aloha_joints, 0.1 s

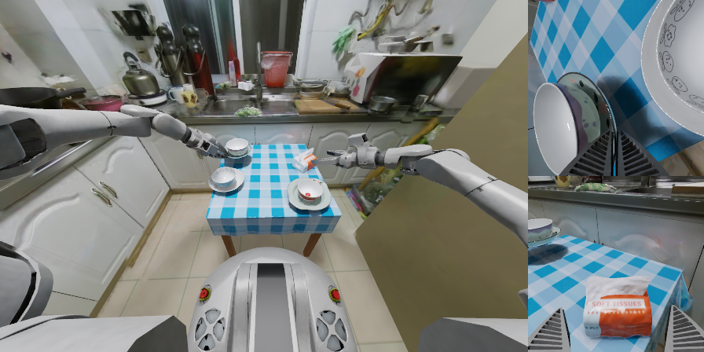R joints -38 -69 -13 -100 57 -28 29, 650 -259 110, 69 56 -47, 63 -78 0, 119. L joints -45 60 113 -77 1 -24 -29, 703 230 80, 51 -43 -74, -57 48 -67, 4. Base. Head 0 42. Camera 41 25 535, 74 0 -67, 0 -100 1
[-0.793, 1.053, 1.975, -1.344, 0.019, -0.416, -0.506, 0.03, -0.667, -1.198, -0.222, -1.745, 0.987, -0.493, 0.500, 0.99, 0.000, 0.000, 0.000, -0.001, 0.741]

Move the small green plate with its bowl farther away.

[-0.794, 1.031, 1.975, -1.455, -0.010, -0.241, -0.514, 0.00, -0.671, -1.184, -0.199, -1.746, 0.965, -0.506, 0.510, 1.00, 0.000, 0.000, 0.000, 0.000, 0.739]
